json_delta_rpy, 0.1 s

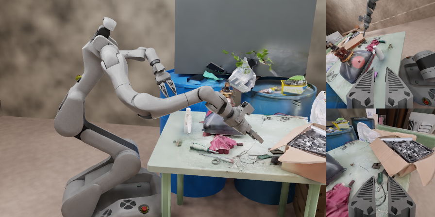R 696 -431 121, 72 17 -67, 24 -97 0, 47. L 378 143 181, 29 -70 -65, -93 -6 -36, 42. Base. Camera -10 -1832 827, 16 93 -34, 99 -17 0

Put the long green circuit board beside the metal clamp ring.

{"right": {"position": {"x": 4.5, "y": 4.9, "z": -17.7}, "rotation": {"roll": 0.1, "pitch": 0.5, "yaw": -0.8}}, "left": {"grip": 0.37}}
